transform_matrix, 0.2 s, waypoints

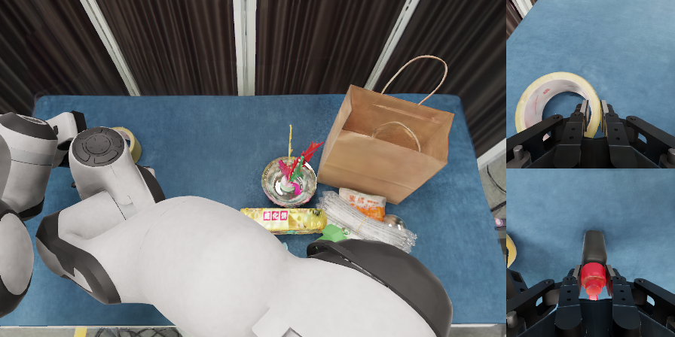R 408 307 96, -3 30 -95, -99 -13 -1, 27. L 553 328 52, 22 -53 -82, -92 -38 -1, 14. Camera 199 -23 872, 38 3 -92, 4 -100 -1
right matrix: 0.130 -0.991 -0.033 0.408 -0.943 -0.134 0.304 0.307 -0.306 -0.009 -0.952 0.096; gripper: 0.027
left matrix: 0.311 -0.924 0.222 0.553 -0.759 -0.382 -0.527 0.328 0.572 -0.005 -0.820 0.052; gripper: 0.014

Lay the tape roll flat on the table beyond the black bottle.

right matrix: 0.130 -0.991 -0.037 0.407 -0.944 -0.135 0.301 0.305 -0.303 -0.004 -0.953 0.095; gripper: 0.000
left matrix: 0.312 -0.923 0.226 0.551 -0.757 -0.385 -0.528 0.328 0.574 -0.006 -0.819 0.055; gripper: 0.000
